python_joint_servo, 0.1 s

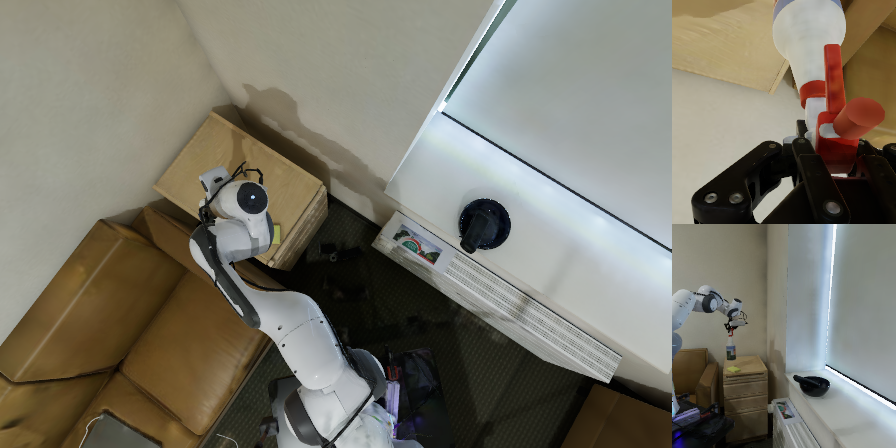R joints 10 41 13 -68 24 132 -61, 774 349 349, 22 53 -82, -91 41 2, 26. Camera 491 28 1373, 15 -4 -99, -19 -98 1
arm.servo_j([0.170, 0.723, 0.230, -1.189, 0.420, 2.300, -1.071])
arm.gripper.move(0.026)

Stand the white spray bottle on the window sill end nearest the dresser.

arm.servo_j([0.172, 0.738, 0.232, -1.170, 0.420, 2.305, -1.079])
arm.gripper.move(0.000)
